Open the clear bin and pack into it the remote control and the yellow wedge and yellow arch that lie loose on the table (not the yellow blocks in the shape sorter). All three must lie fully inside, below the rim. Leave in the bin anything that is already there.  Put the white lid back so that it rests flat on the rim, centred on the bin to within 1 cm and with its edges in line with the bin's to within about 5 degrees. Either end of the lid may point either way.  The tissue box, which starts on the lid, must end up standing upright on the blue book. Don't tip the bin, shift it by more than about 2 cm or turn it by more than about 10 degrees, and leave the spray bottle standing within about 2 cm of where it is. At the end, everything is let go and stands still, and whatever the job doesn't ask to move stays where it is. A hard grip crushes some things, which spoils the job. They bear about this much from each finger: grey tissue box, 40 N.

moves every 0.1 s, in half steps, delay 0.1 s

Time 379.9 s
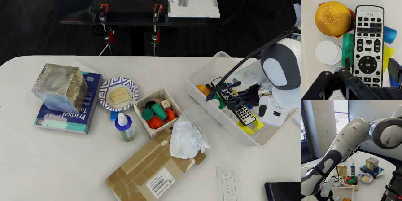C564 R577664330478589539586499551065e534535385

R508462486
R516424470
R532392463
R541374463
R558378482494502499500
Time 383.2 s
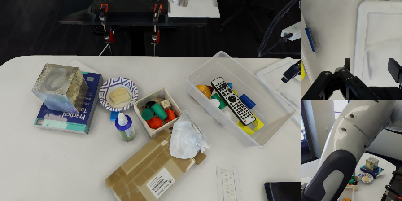C564 R627649342500600502589499546065e549519403

R497514496497506501500
R499514497497506501500
R501510498
R501506498
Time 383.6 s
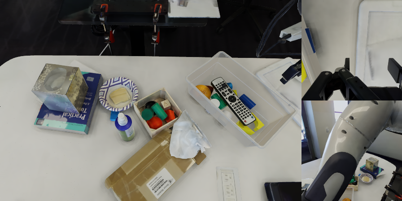C564 R626651342500600501590500544065e549519403

hold
R502498496
R502498496
R504498497
R503498499
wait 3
R500522500500500500480
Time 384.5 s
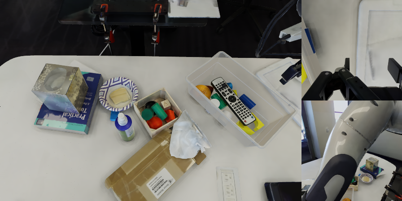C564 R626651342500600500590500543065e549520403

R500546500500500500480
R500568500500500500483
R503580499500500500493
R505562496
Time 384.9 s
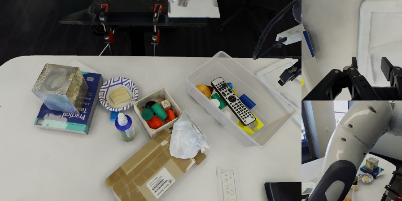C564 R625658342499600501590501543044e550524403

R507556495
R508548493
R508544493
R508534493
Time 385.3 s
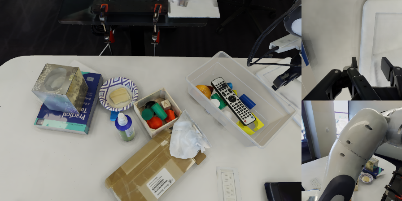C564 R625666342498600501590501544044e551531402

R507530495
R506526494
R506526494
R505524496
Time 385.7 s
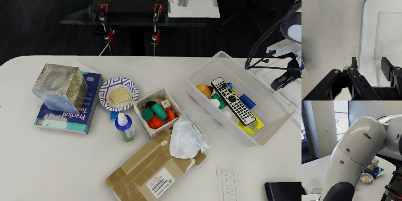C564 R626669342498600501590501544044e551534402

R505524496
R505524496
R505524496
R505518496
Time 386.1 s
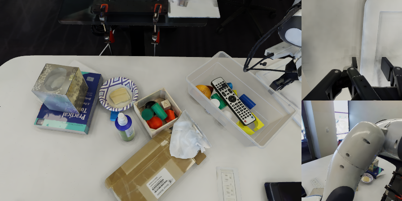C564 R626672342498600501590501544044e552537402

R503512495
R503506495
R503504495
R502502496
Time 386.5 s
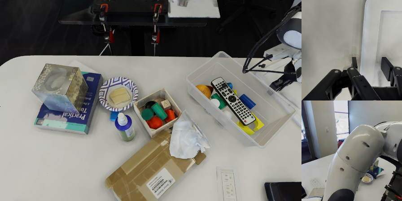C564 R626674342499600501590501544044e552539402

R502504496
R501504498
R499504497
hold
hold
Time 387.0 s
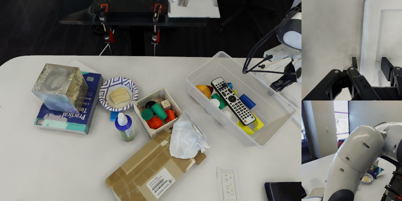C564 R626674342499600500590501543044e552539402

hold
hold
hold
hold
R503500504501500498460
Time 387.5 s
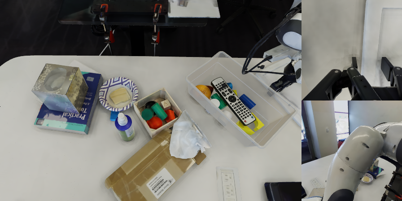C564 R626674341499600500590501543044e552539401

R503500504501500498460
R501500503501500498460
R496500503502500501469
R495502502502500501479
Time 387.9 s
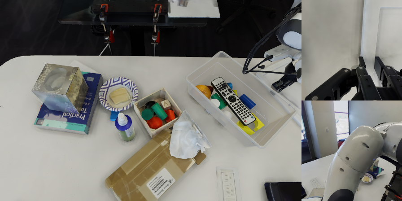C564 R627674341500600500590500543021e552539401

R495502502502500501481
R495502502502500501481
R495502502502500501481
R495502502
R495502502
R495502502
R495502502
R495472502
R496442503
R492400502
R489362503
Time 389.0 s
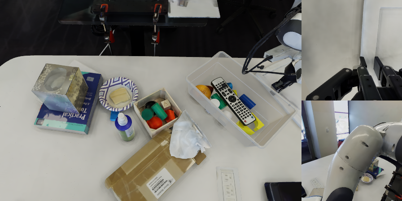C564 R626672341500600501591500542019e551536401

R476336503
R459326505501496503490
R432336504501494503490
R412346502501492503490
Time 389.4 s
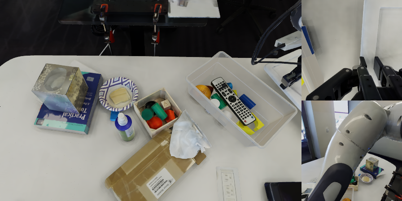C564 R625655338500600501591499542019e548524401

R399368501499490502490
R393384500499490502490
R395404499499490502490
R402416499497488501490
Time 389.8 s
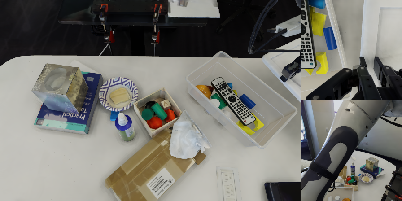C564 R613639335499600502589500545019e541507402

R410428498496488498490
R413434496496486498490
R414442494495486497490
R414448489495486497490
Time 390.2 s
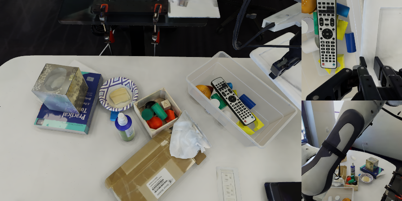C564 R599632334498600503587500549019e534497402

R415456488496486495490
R415462488496486495490
R416468486494486494490
R419472485494486494490
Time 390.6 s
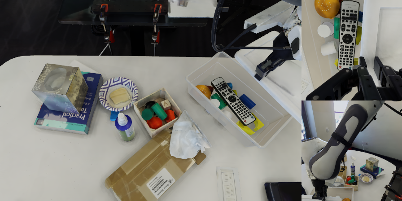C564 R585629331497600503584500554019e527492402

R419476485494488494490
R422480484494488494490
R422484484493488496490
R423488483493490496490
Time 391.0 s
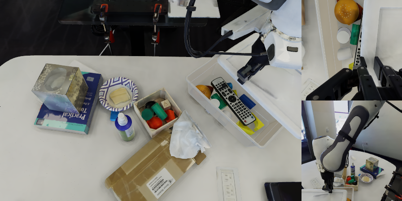C564 R571630328498600503582500558019e522489400

R425494484493492496490
R427498483493492496490
R452492487493494496490
R461498488493494496490
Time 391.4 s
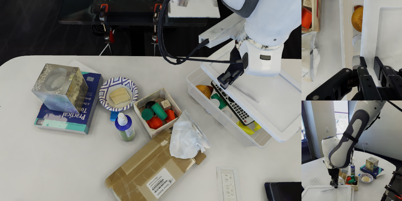C564 R558633326498600504580500560019e517488398

R469504490493496496490
R472508489493496496490
R483504489493496496490
R491508488493496496490
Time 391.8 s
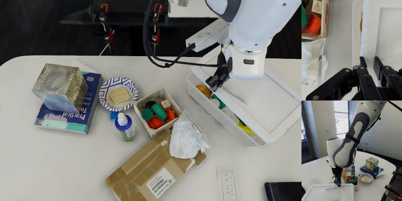C564 R552636325498600504580500561019e515488397

R498510487493498496490
R502512488493498496490
R502512488493498496490
R503510486493498496490
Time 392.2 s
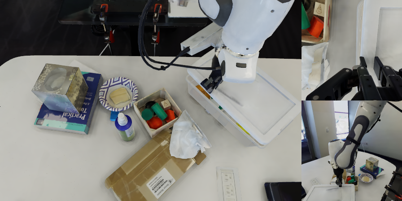C564 R550639326498600503580500561019e515490396

R501508485493498496490
R501508485493498496490
R502504483493498496490
R504500484493498496490
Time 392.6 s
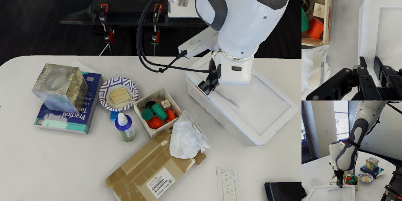C564 R549642326498600503580500561019e515491394

R507494483493496496490
R510490482493496496490
R510488482493498496490
R510488482493498496490
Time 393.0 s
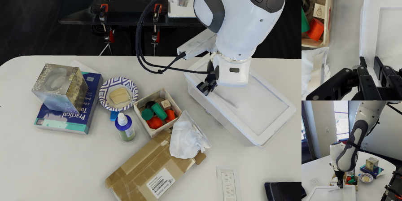C564 R548643326498600503579500561019e515492394

R510488482493498496490
R508488486495498497490
R505490491
R503492495
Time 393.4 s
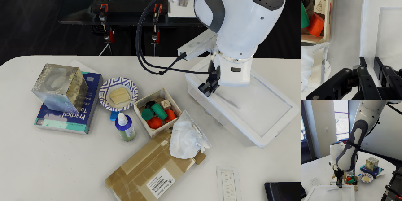C564 R549643324499600501579500561019e515492394

R501492498
R500494500
R500494500
R499496502
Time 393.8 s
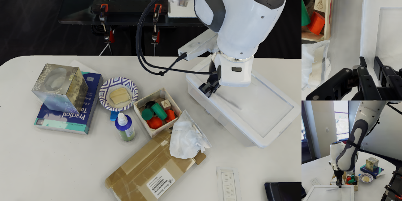C564 R550642324499600500579500562019e515492394

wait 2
R498500504
R498500504
R498500504
R498500504
R498500504
R498500504
R500506504
R500512504
R501512503
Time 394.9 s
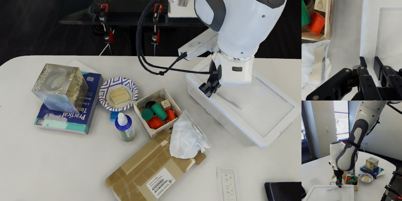C564 R550642324499600500579500562019e515492394

R501518503
R500522500
R501524498
R502522496
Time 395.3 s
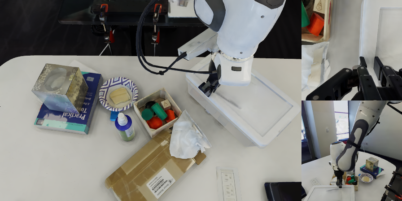C564 R549642325499600501579500562019e515492394

R503520495
R504516493
R505514491
R505514491
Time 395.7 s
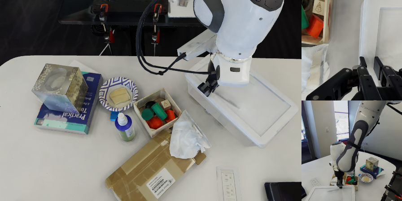C564 R549644325499600502579500562019e515492394

R506510489
R506506489
R505502491
R503500495
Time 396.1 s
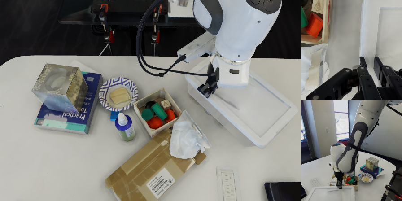C564 R549645325499600501579500562019e516493393

hold
hold
hold
hold
R499498502500502500540
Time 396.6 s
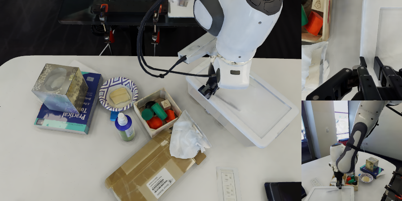C564 R550645324499600500579500562019e516494393

R499496502500502500540
R499478502500502500540
R499460502500502500540
R494422506500502500540
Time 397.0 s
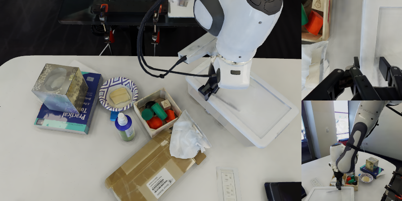C564 R550645323500600500579500562042e516493393

R490390515502502501540
R478366531504502502532
R469356547504502502524
R469392549504502502515
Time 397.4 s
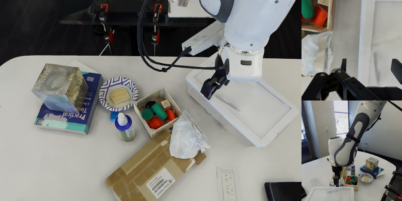C564 R551632321500600499579501562078e513487398

R470434545505500503506
R474470538
R478492531
R482500524
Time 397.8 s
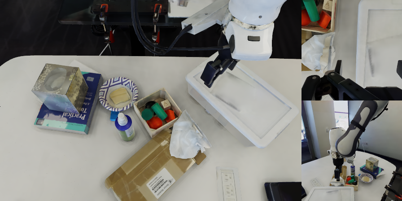C564 R549621324501600499579500562088e509479405

R484498521
R489494517
R491490511
R494490506
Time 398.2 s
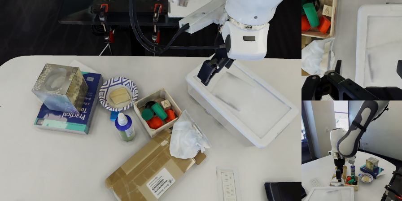C564 R548622327500600501579500562088e509479405

R496494503
hold
hold
hold
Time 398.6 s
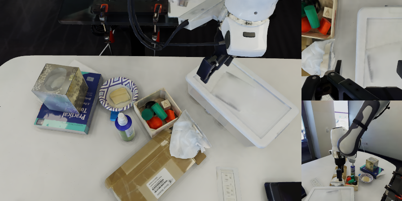C564 R547621327499600501579500561088e509478406

hold
R502502496
R502502496
R502502496
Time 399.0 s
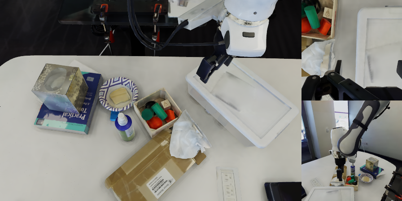C564 R547621327499600501579500561088e509478406

R502502496
R502502496
R502502496
R502502496
